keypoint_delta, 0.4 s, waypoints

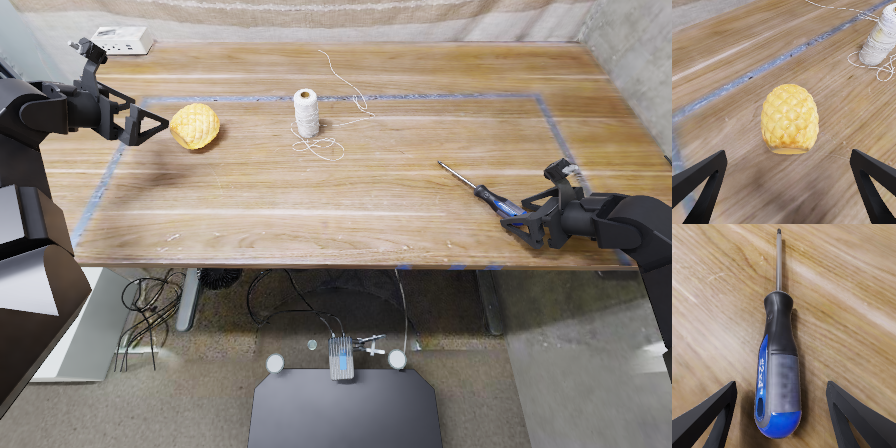R 352 493 309, -45 71 54, 77 0 64, 69. L -366 387 470, 46 61 65, 82 1 -58, 99. Base. Camera 517, 0 87 50, 100 0 0

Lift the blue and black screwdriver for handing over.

R500500500543500536457500464 L506496492472500518531493484 B500500500
